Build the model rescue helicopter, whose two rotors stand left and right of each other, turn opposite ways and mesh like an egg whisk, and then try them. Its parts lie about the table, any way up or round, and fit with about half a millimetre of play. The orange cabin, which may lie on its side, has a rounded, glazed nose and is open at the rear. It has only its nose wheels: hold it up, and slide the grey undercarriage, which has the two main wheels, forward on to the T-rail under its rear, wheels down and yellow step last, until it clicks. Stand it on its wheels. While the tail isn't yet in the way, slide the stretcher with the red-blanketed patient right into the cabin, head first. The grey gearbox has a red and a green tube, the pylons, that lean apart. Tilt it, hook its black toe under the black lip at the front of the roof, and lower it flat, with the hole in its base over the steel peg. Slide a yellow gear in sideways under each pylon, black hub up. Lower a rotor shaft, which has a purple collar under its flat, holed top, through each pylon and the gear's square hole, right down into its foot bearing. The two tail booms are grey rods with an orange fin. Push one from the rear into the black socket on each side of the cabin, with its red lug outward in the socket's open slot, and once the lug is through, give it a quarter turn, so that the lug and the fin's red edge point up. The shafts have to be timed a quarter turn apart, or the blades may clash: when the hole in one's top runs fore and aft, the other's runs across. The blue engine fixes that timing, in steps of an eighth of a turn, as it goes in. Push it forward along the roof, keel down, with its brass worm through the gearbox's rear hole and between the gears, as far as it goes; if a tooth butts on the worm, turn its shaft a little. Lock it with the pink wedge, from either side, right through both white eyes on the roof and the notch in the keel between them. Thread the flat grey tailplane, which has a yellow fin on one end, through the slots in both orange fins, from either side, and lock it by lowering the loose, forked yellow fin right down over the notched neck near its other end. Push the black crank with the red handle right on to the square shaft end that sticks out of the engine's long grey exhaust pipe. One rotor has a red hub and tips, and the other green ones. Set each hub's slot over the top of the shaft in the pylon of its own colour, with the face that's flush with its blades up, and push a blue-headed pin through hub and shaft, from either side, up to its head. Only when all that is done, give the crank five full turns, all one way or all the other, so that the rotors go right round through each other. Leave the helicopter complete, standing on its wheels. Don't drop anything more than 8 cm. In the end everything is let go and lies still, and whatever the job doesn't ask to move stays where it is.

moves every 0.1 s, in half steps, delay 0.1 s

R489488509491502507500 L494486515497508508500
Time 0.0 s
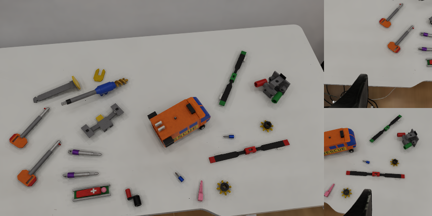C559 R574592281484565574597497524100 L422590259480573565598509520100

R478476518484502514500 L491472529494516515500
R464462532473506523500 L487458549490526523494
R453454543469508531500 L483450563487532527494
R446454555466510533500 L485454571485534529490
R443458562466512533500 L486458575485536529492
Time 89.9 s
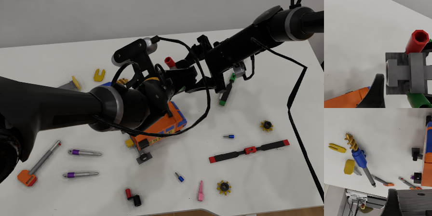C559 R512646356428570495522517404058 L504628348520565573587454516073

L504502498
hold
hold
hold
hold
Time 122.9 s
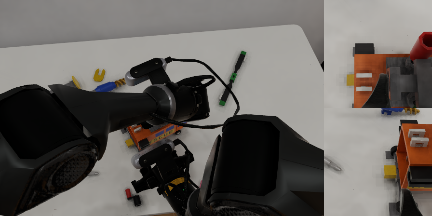C559 R491664315458549576588503547036 L495646338472586542586503551067

R501480492503502506500 L499488492
R498484496503502506500 L499492494
R498484500501502506500 L497494494
R498486500 L496494496
R498486500 L498494496
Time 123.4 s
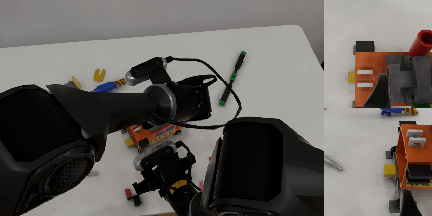C559 R491663314458549577588503547036 L496645337472586542586503551067

R498488500 L498494496
R498490500 L498496496
R498494500
R500496500
hold
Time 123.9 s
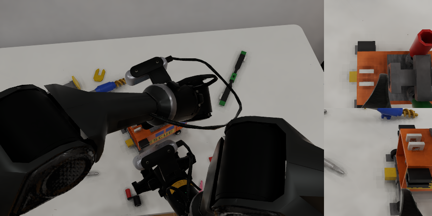C559 R491662314458548577589505546036 L495645336472586542586503551067

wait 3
R517480496500502500500 L478486496494496499500
R533462491 L458472494488492501500
R553462510496510498500 L435480489480488500500
R565474529490518495500 L423496486474484499500
R568484541487520493500 L421512482472484499500
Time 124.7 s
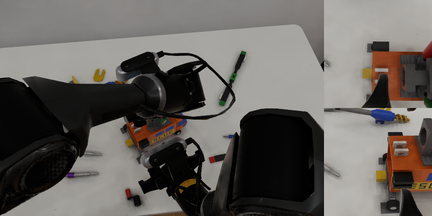C559 R497655315460548578590505543036 L488641334470590533584508554067

R575498548485524492500 L422520476470484499492
R579510548483524490500 L426522472470486497492
R576514544483522490500 L432522473472486495500
R578518542481522492500 L439522471473486493495
R578518540481522492500 L441524468473484491495
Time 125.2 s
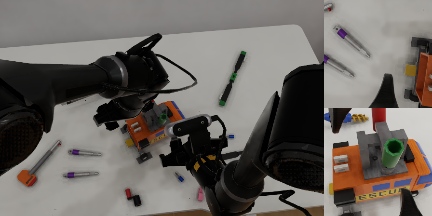C559 R513654325476557579597506525036 L472645329470595510578518560057

R576520538481522492500 L445522468473484489500
R577522534481520494500 L447522466473484487500
R581522531481520494500 L451522467475484487500
R579522528481520494500 L455520467475484485500
R578524524480520496500 L459520466478482484493
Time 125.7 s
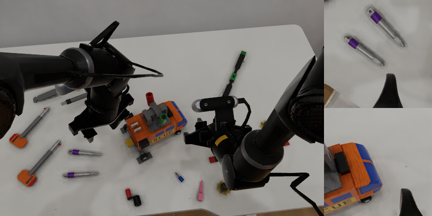C559 R530657334492566575600505506036 L461650321477597488572525564055

R578524520480520498500 L461518466478482482493
R579524518480520498500 L465518468480482482500
R579526514478522500500 L471516471482482480500
R581526510478522500500 L473516471484480478500
R576526508480520500500 L475514473486480480500
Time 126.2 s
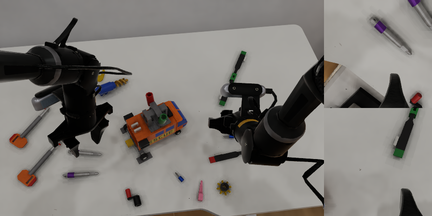C559 R549661339507575566599505484036 L453654312493595469566528569049

R576528504480520500500 L478514478488478479493
R578530502480520502500 L480514480490478477493
R572528500480520502500 L484514482490478477500
R571538497479520504500 L486514484492476477500
R569548493479520504500 L485514486494474477500
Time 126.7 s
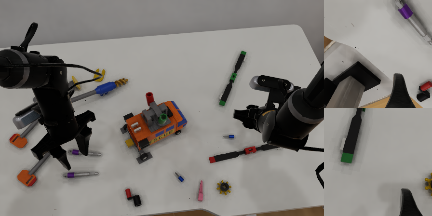C559 R566666339517581555594504466036 L449656306513591460560525576042

R561550494481518504500 L487514489494476479500
R537538494486510503500 L485514488497472476493
R513524495490504503500 L483514490497466474493
R500514496494498501500 L483516490499462472493
R498512496494498501500 L480516496501460472500
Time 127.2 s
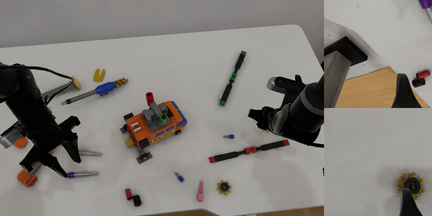C559 R572670339520584550592503460036 L446658301537585462546519587034

R498512496494498501500 L480518502503458472495
R498512496494498501500 L477520506503456474500
R498510498 L473526507504456476500
R498506498 L471528509506456479500
R500504500 L465534512508454483500
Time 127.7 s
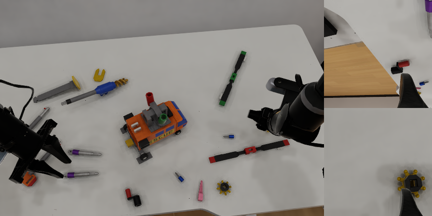C559 R572671338519586548592502460036 L442660301560577477524510597030

L460540514508452485500
L471534509505466492500
L477536506502478496500
L481538504500484500500
L484542500498486500500
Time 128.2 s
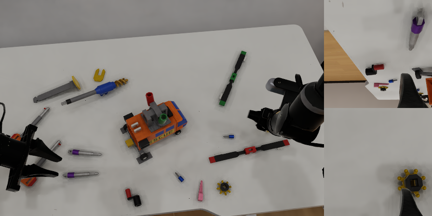C559 R572671338519586548592502460036 L438665303569572495503505600030

L482540502498486500500
L484534502498488502500
L484530502500490502500
L483530504500490502500
L483530504500490502500
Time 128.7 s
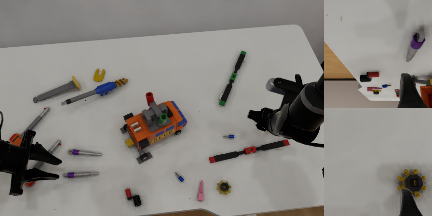C559 R572671338519586548592502460036 L437669303570571498497505600030

L483530504500490502500
L486524503500494502500
L488520503
L490516501
L490514501
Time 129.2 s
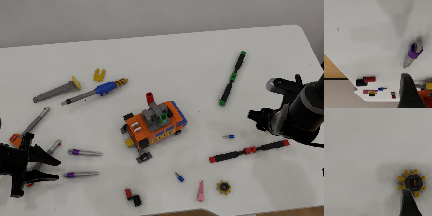C559 R572671338519586548592502460036 L436671303570571500495504600030

L490514501
L492514501
L492512499
L496508500
L498504500
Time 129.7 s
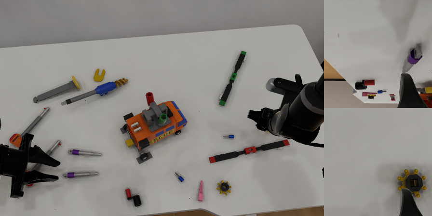C559 R572671338519586548592502460036 L435673303570572501494505600030

hold
hold
hold
R503514510
R506526519
R506526519
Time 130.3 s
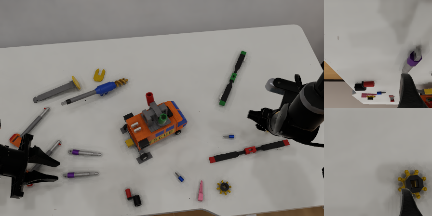C559 R572673340519586547592502460036 L435673303569572501494505600030

R504524517502498500500
R503520514
R502516516
R504512519
R504508517
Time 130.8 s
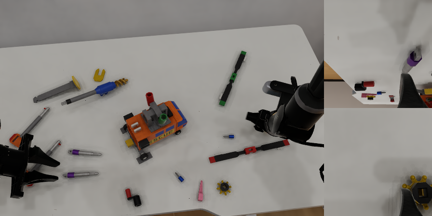C559 R573679341518587547592502462036 L435673303569572501494505600030

R504508517
R505508515
R505508515
R503504512
R503498510
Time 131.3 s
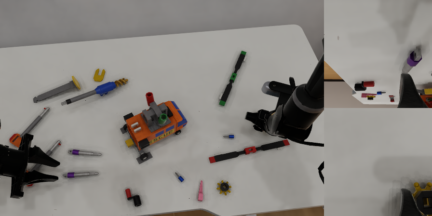C559 R574681343518587547592502462036 L435673303569572501494505600030

R501496508
R501496508
R501494508
R501494508
R501496506
R500496504
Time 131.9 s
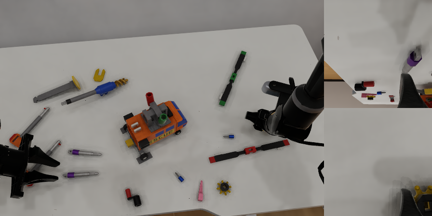C559 R574681344518586548592502461036 L435673303569572501494505600030

hold
hold
hold
R500500500500500500474
R500500500500500500474
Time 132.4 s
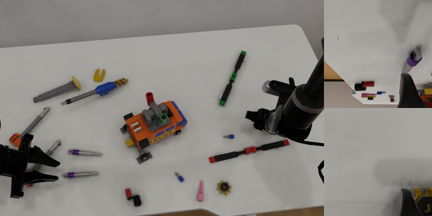C559 R574681344518586548592502461021 L435673303569572501494505600030

R500500500500500500487
R500500500500500500492
R500500500500500500492
R500500500500500500492
R498482500
R496466498
R496452496
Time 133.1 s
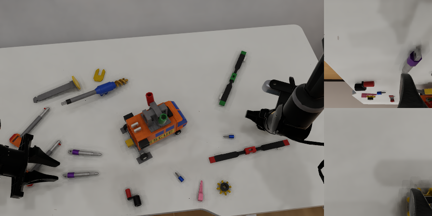C559 R574678345518585550592503461019 L435673303569572501494505600030

R499448490
R502468484
R500486484494500499490
R499500486
R499502486
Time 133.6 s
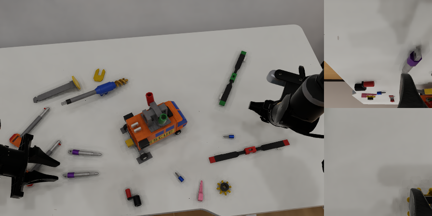C559 R574672346519585550592503460019 L435673303569572501494505600030

R499502488
R499502488
R499502490
R499500494
hold
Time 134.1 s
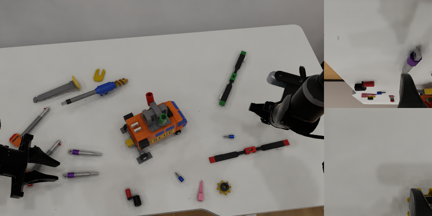C559 R574672344518586548592502461019 L435673303569572501494505600030

hold
hold
hold
R476488516501494506490
R453476529501488512490
R457478528501488510490
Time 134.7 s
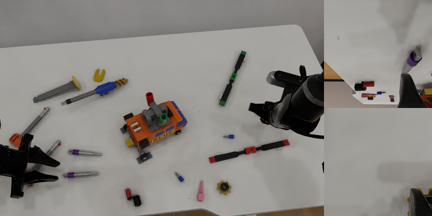C559 R572671345516586548592505461019 L435673303569572501494505600030

R444484536501486510490
R434490539501482512490
R419492546500480516490
R442494534501484512490
R440496532499484510490
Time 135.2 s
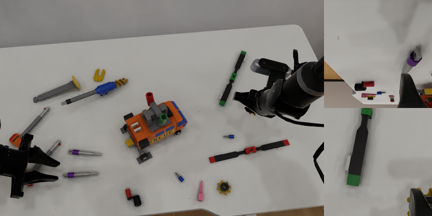C559 R559668352503587549595513472019 L435673303569572501494505600030

R432498531497484510490
R418498536497480512490
R439500524497484510490
R440502520495484508490
R431502521495482508490
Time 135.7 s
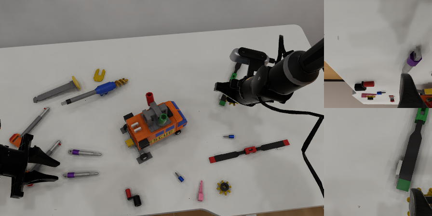C559 R544666357490588547596520483019 L435673303569572501494505600030

R417498528495476510490
R438498520497482508490
R438498516495482506490
R432500515495480506490
R416498517493476505490
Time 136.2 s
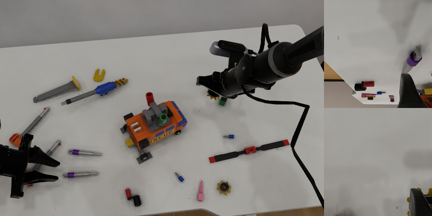C559 R529665361479588542597525494019 L435673303569572501494505600030

R436498513496480504490
R437496509496478500490
R431496507496476500490
R419494508494474499490
R439496506496480500490
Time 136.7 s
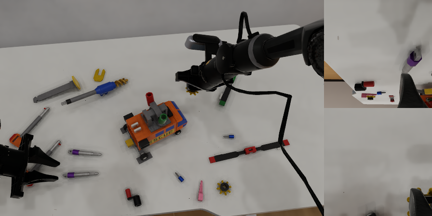C559 R514663362471589535596527510019 L435673303569572501494505600030

R439496502494478495490
R434496499495476491490
R422492498495472489490
R444494496497480492490
R448496493497482490490
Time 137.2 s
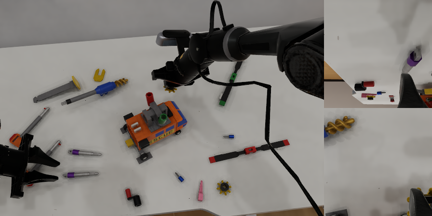C559 R500661361470591527594524525019 L435673303569572501494505600030

R445496492497480488490
R450494493497482486490
R455494489500482484490
R465496488500486484490
R471498491502490484490
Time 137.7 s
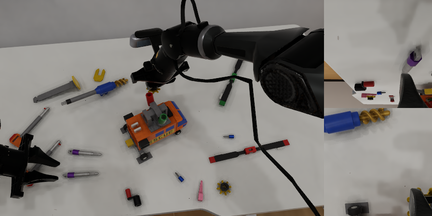C559 R490659358474594522592516537019 L435673303569572501494505600030

R475498491502492484490
R477496490504492484490
R484500484504492482490
R488502481504494482490
R493504487503498488490
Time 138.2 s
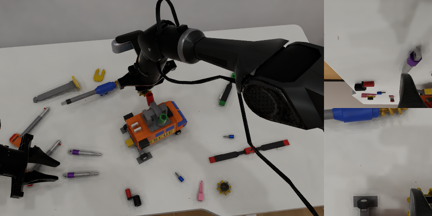C559 R486658354482596522590507543019 L435673303569572501494505600030

R501506490503500492490
R507506493
R511506491
R507500495
R500490498
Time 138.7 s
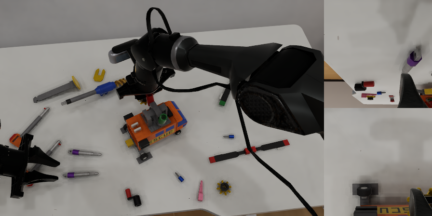C559 R488661350487597520590503543019 L435673303569572501494505600030

R500486500506500501490
R500486502506500501490
R499490506506500503490
R497492510506500503490
R497492512506500503490
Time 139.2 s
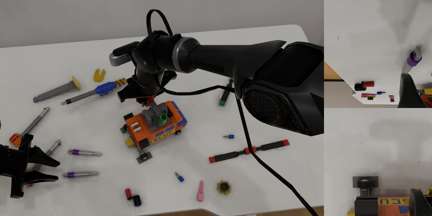C559 R489660348487597521590503544019 L435673303569572501494505600030

R497492512506502503490
R497492512
R497494510
R497496506
hold
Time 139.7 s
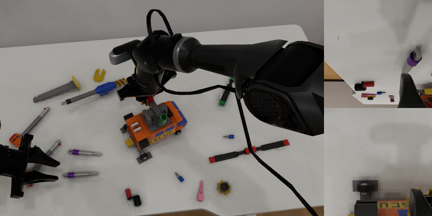C559 R488659349486596523590503543019 L435673303569572501494505600030

hold
hold
hold
R502498496
R505500490502498498490
R505500490
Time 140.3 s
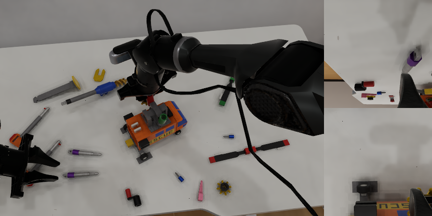C559 R489659349486596524590502543019 L435673303569572501494505600030

R503502494
hold
hold
hold
R502502496
R505502492
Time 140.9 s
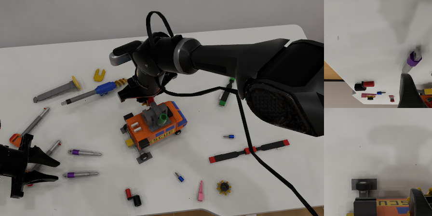C559 R489659348487596524590502544019 L435673303569572501493505600030

R507500489
R507498487
R505496486
R505496486
R503498490
